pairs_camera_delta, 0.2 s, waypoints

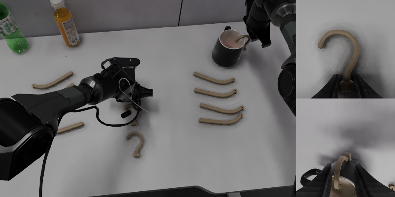R 319 -197 787, 20 20 96, 24 94 -25, 26. L -53 -11 807, 8 13 99, 99 5 -9, 19. Camera 714, 0 -49 -87

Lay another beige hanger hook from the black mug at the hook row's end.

R: position x=-1 y=+3 z=+24 rotation rx=-0.4 ry=-0.5 rz=-1.0 grip=-1 | L: position x=+0 y=+0 z=+0 grip=+14
